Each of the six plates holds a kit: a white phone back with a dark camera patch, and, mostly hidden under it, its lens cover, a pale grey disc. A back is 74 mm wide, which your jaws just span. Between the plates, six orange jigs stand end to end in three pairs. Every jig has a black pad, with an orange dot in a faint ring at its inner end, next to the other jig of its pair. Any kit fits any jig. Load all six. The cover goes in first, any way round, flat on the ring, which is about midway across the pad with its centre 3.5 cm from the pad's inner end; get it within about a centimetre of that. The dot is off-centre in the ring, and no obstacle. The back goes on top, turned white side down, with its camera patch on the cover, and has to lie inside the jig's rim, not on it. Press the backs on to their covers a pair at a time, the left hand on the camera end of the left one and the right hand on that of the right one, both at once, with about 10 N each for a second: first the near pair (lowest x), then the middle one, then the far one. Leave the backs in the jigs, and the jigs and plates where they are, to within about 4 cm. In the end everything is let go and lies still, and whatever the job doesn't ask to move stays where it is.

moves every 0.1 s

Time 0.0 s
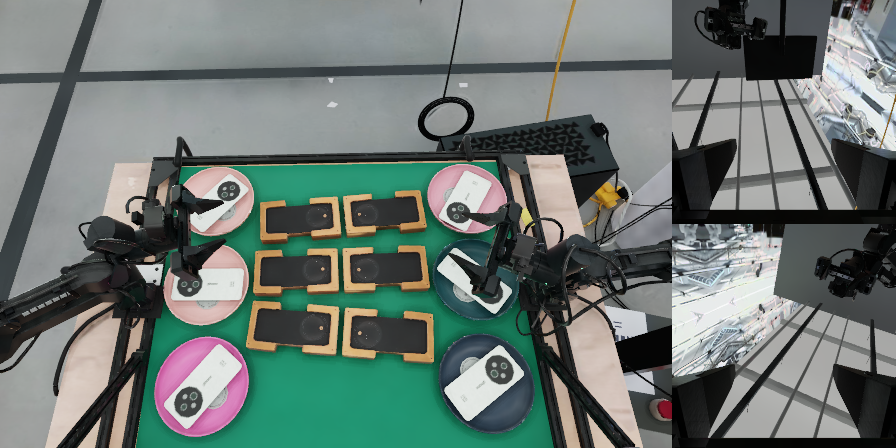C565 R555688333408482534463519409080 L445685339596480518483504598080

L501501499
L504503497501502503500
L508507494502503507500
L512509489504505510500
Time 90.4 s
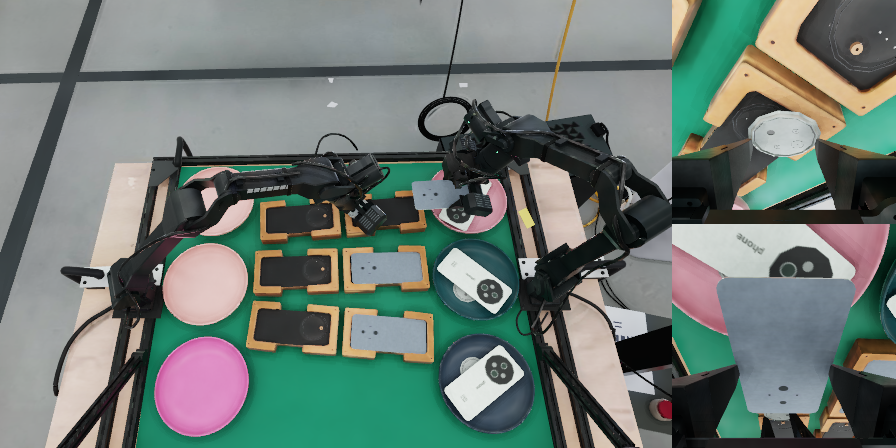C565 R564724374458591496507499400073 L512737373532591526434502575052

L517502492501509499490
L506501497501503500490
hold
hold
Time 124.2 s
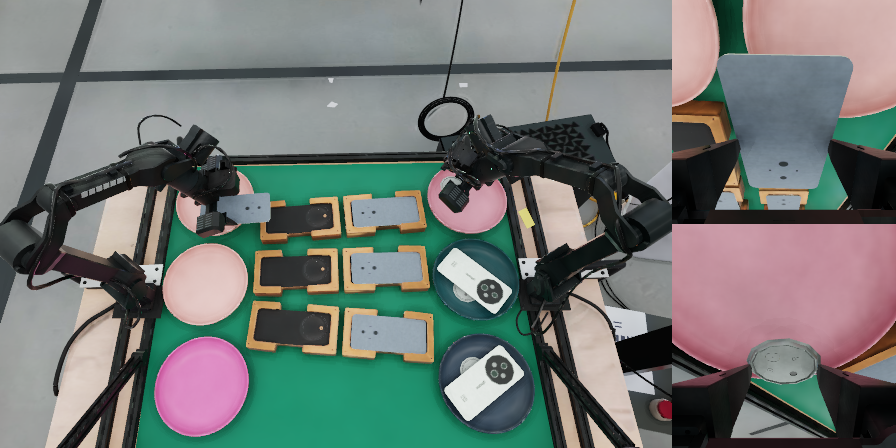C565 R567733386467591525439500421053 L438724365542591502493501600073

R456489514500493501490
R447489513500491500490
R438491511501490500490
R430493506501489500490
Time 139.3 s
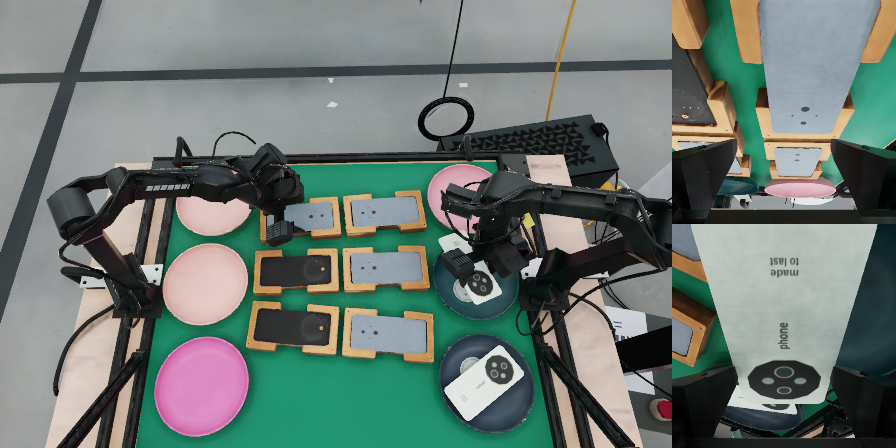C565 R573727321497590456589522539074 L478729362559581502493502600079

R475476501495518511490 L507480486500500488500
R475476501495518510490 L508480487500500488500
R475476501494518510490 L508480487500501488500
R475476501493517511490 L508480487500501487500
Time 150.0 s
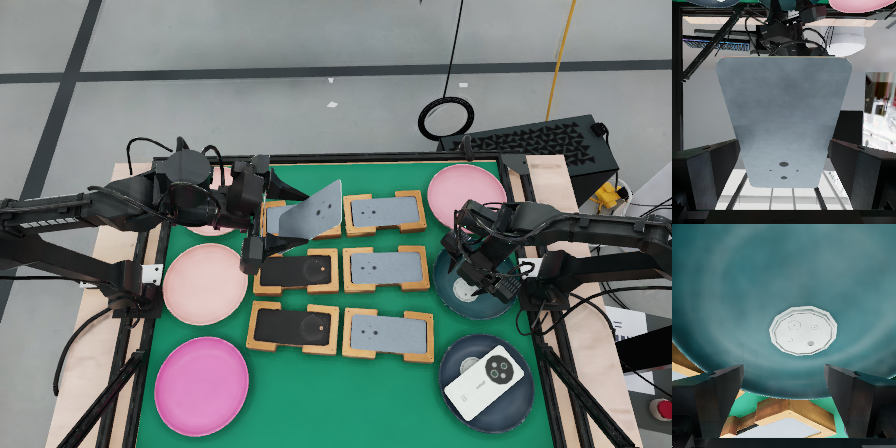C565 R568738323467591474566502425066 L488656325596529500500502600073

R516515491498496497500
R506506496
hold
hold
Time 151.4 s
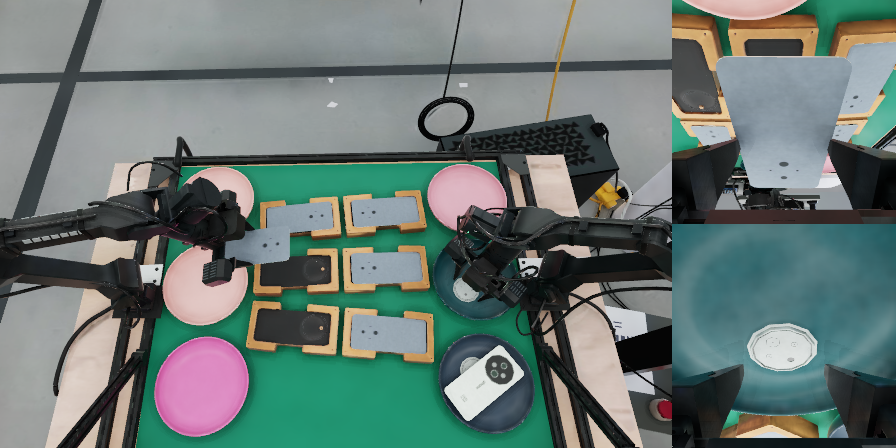C565 R572742321470591471569500427066 L454708334561579505497497600073

L437561494495500523490
L460536494496500514490
L484514497498501506490
L497502499
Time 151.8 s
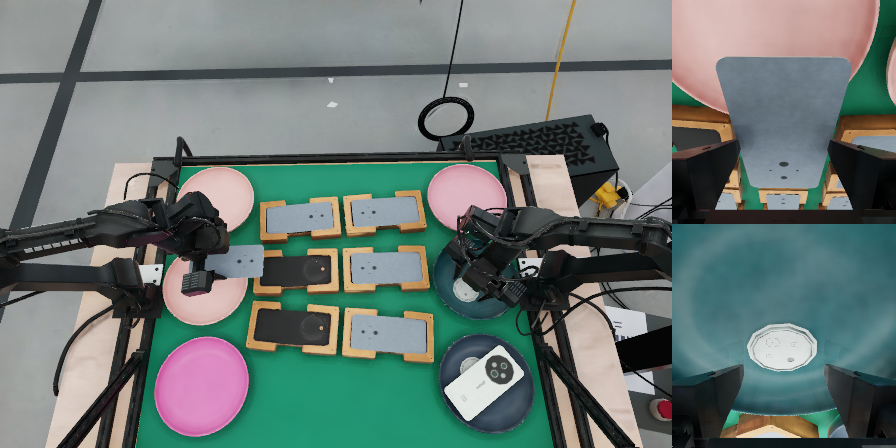C565 R572742321470591471569500427066 L436724332543590500497502600073

hold
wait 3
R500501501
R499503501
R499504500
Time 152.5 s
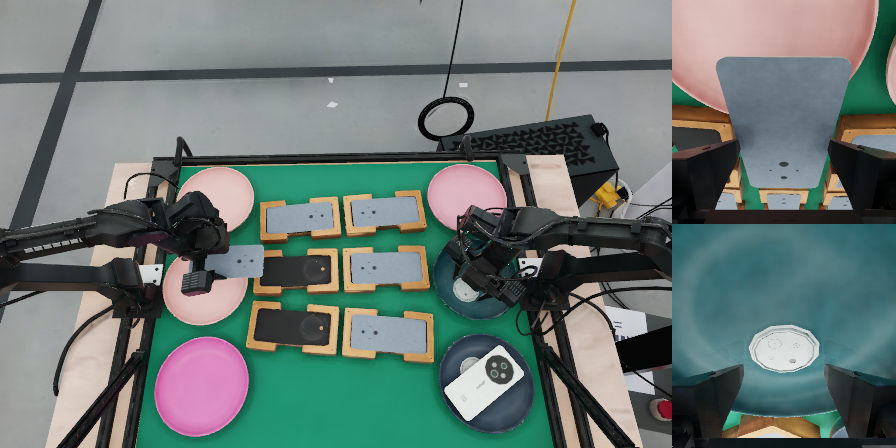C565 R572743321470591472568500427066 L436724332543590500497502600073

R500504499
R500504500
R500504500
R500504500
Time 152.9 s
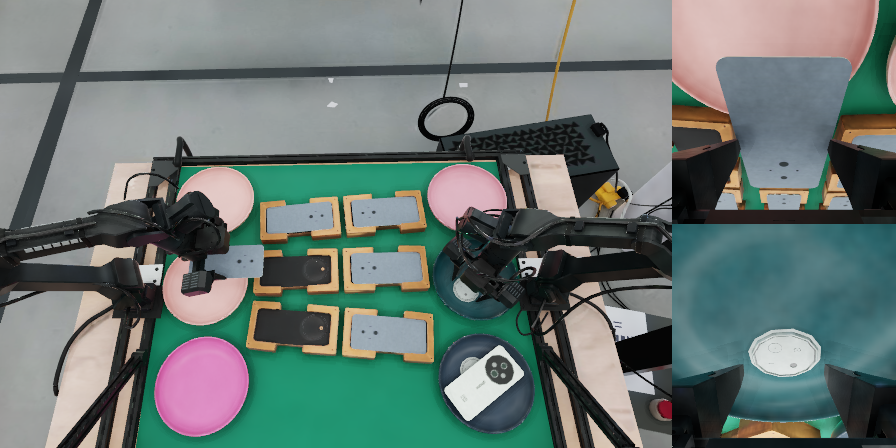C565 R572744321470591471569500427066 L436724332543590500497502600073

R501504500
R501504500
R501503499
R500503500
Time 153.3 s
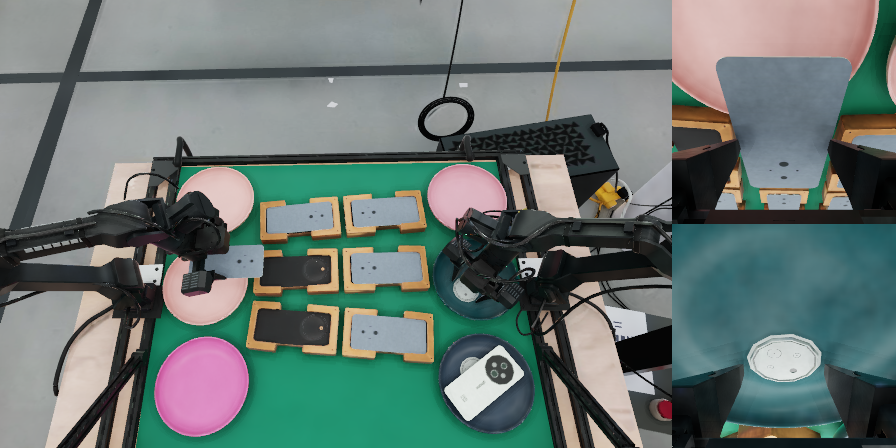C565 R572745321470591471568500427066 L436724332543590500497502600073

R500503500
R501502500
R500500500
hold
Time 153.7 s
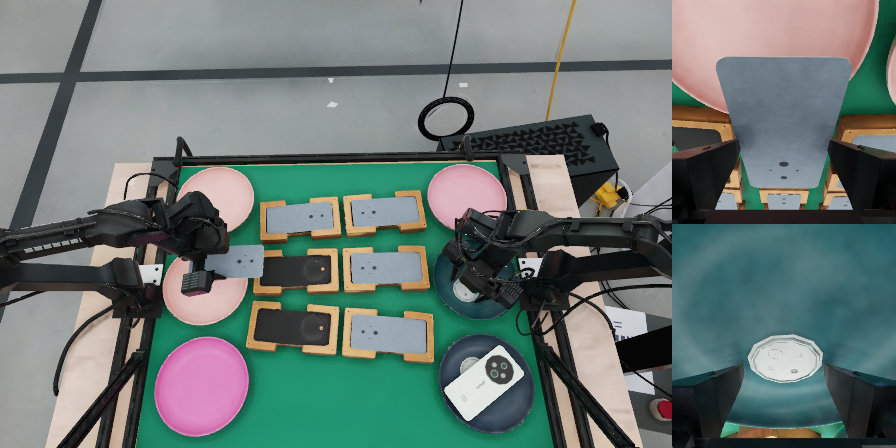C565 R571745321470591471568500427066 L436724332543590500497502600073

R500499500
hold
R500500500500500501460
R500500500500500501460
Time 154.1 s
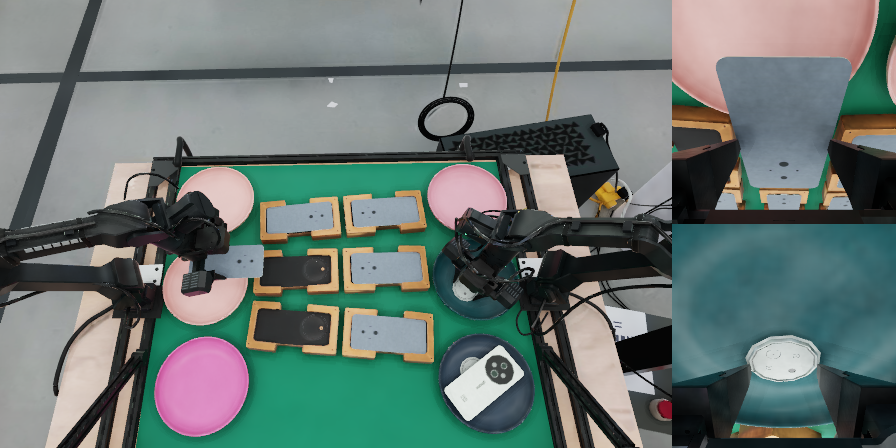C565 R571745321470591472568500427053 L436724332543590500497502600073

R501501499500500500460
R501500500500500500460
R500500500500500500460
R500500500500500500460
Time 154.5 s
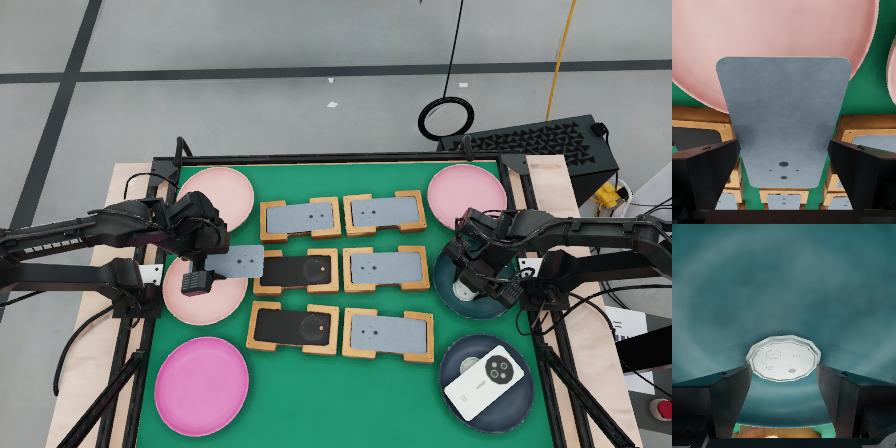C565 R572745321469591472568500427052 L436724332543590500497502600073

R498489500
R497478500
R492472500
R489472500
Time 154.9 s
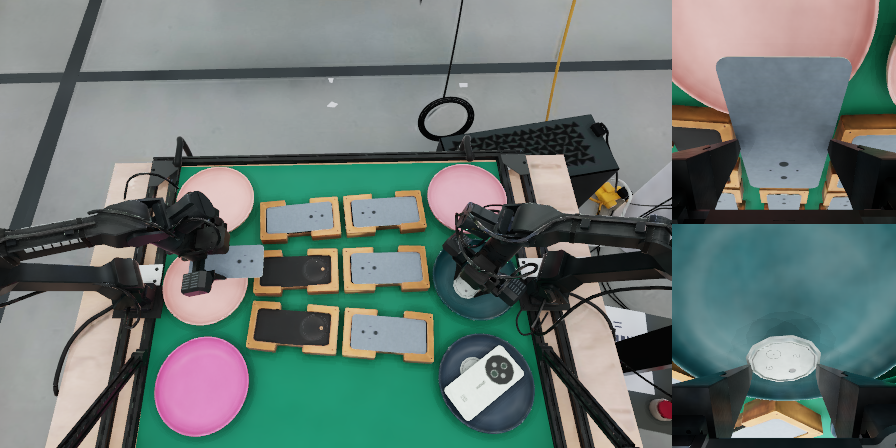C565 R569737321470591471569500427052 L436724332543590500497502600073

R491483501
R497494500
hold
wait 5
R498499502
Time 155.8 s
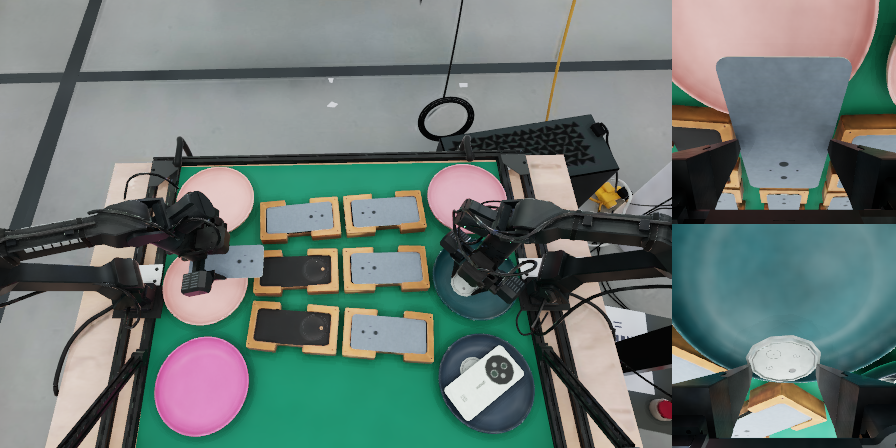C565 R568734321469591472568500427052 L436724332543590500497502600073

R491495505501503499490
R480491510501506498490
R468487514501510498490
R459485518501512498490
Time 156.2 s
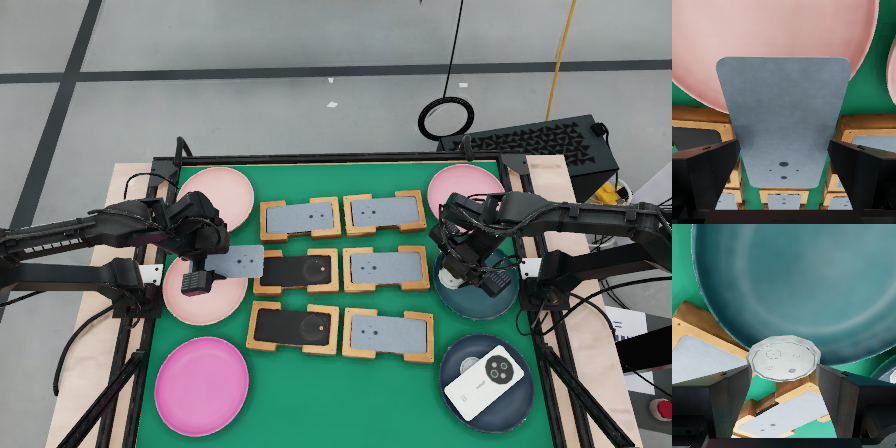C565 R559730325469592476561499421052 L436724332543590500497502600073

R450485519501514498490
R441487519501516498490
R434491518501518499490
R430495517501519500490
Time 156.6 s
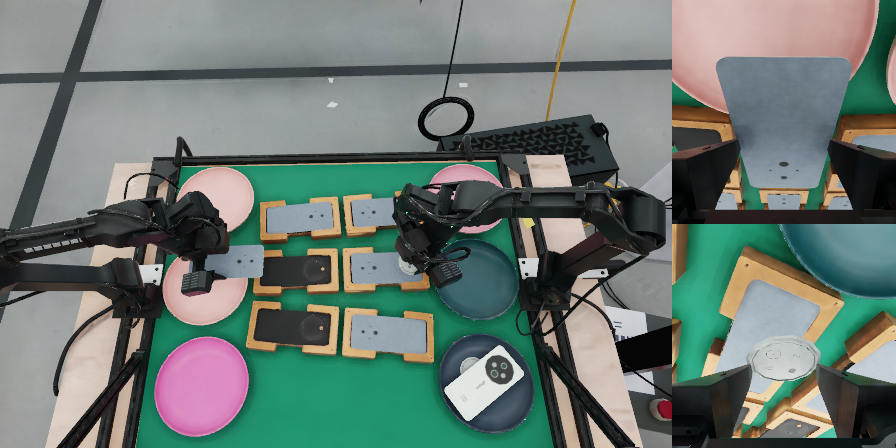C565 R534726332467593485542500409052 L436724332543590500497502600073

R427500513501520500490
R427505510501520501490
R429509506500519502490
R434513502499518503490
